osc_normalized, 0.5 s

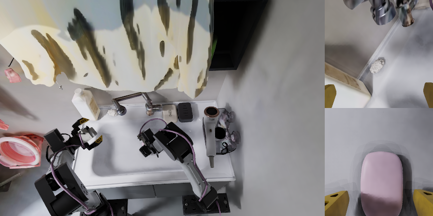R 341 36 -118, 34 30 -89, 67 -74 0, 67. L 341 284 150, 77 -55 -34, -63 -56 -53, 94. Camera -92 -38 985, 54 -2 -84, -5 -100 -1

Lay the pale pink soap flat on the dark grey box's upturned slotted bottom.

[-0.002, 0.001, -0.044, 0.007, 0.007, -0.008, -0.30, 0.000, 0.000, 0.000, 0.000, 0.000, 0.000, -1.00]
